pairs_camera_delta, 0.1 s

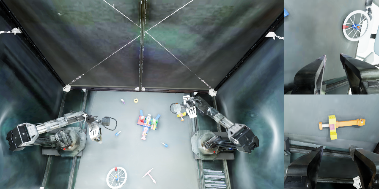R 308 114 1208, -7 36 93, -21 -92 34, 45. L -262 290 1092, 34 78 52, 21 47 -86, 26. Camera 1269, 3 -43 -90

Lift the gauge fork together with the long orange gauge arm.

R: position x=+7 y=+9 z=+22 rotation rx=-1.0 ry=+0.7 rz=-1.9 grip=+1 | L: position x=+0 y=+0 z=+0 rotation rx=+0.0 ry=+0.0 rz=+0.0
